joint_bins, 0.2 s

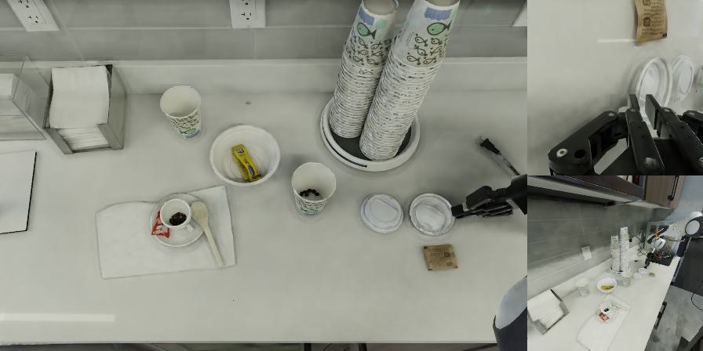R joints -31 58 0 -70 34 96 -52, 602 -193 30, -11 70 -71, -11 70 70, 16. Camera 204 157 893, 44 7 -89, 14 -99 -1

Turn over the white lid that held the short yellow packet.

129 128 128 125 129 130 127 47
